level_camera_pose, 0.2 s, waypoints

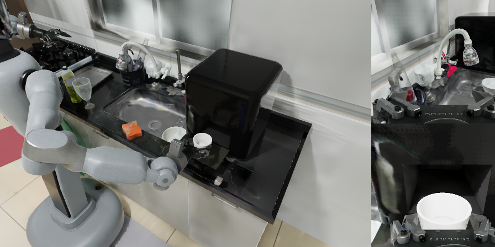R 63 750 715, 51 35 78, 84 -1 -55, 78. L -659 530 1292, 96 29 -1, -3 5 -100, 102. Camera 989, -1 67 74, 100 1 0
R516687429551535578584499445078 L335633573596529499497505400102

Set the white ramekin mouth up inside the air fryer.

R517688428552534578583500445068 L332632578596528503501507400102
